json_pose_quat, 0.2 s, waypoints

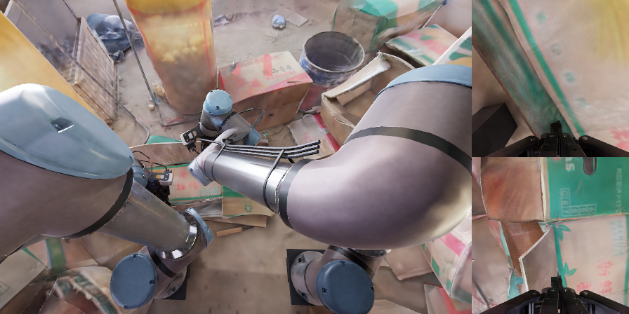R 445 157 235, 1 31 -95, -100 3 0, 0. L 234 301 137, -34 -32 -89, 91 -33 -23, 0. Camera 82 0 945, 42 3 -91, 3 -100 -1
{"right": {"position": [0.445, 0.157, 0.235], "rotation": [0.111, -0.687, 0.710, 0.110], "gripper": 0.000}, "left": {"position": [0.234, 0.301, 0.137], "rotation": [0.027, 0.780, 0.578, -0.238], "gripper": 0.000}}

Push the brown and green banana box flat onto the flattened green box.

{"right": {"position": [0.456, 0.158, 0.214], "rotation": [0.109, -0.688, 0.709, 0.111]}, "left": {"position": [0.220, 0.302, 0.117], "rotation": [0.026, 0.781, 0.577, -0.238]}}
